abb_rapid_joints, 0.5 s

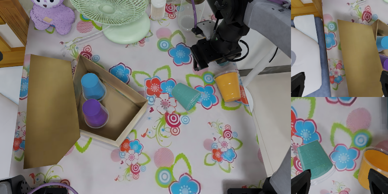R joints 18 113 95 -69 -6 -4, 365 -173 129, 2 11 -99, 38 -92 -10, 69. L joints 12 74 90 -80 6 10, 269 352 308, 45 0 -89, 1 -100 1, 90. Camera 2 6 712, 40 0 -92, 0 -100 0
T_ROB_R: MoveAbsJ [18.1,113.3,95.5,-69.0,-5.6,-4.1], vmax, fine, tool0;
T_ROB_R: g_MoveTo 68.9;
T_ROB_L: MoveAbsJ [12.2,73.6,89.6,-79.7,5.7,10.4], vmax, fine, tool0;
T_ROB_L: g_MoveTo 89.6;

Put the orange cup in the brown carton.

T_ROB_R: MoveAbsJ [9.1,123.1,108.6,-82.1,0.4,-3.8], vmax, fine, tool0;
T_ROB_R: g_MoveTo 69.5;
